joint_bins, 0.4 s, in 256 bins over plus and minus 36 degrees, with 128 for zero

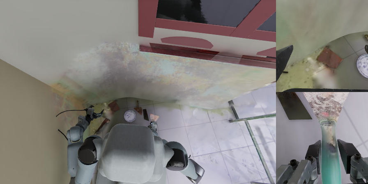R joints -86 55 -14 117 68 -17 66, 190 -158 97, 33 -7 -94, -22 -97 0, 27. L joints 117 -76 -72 -135 -19 33 38, 287 336 358, 76 -21 -61, -25 -97 2, 101. Camera 71 -17 1433, 34 2 -94, 8 -100 1

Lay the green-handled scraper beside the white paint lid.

132 128 120 124 121 120 122 0 128 128 128 128 128 128 128 255
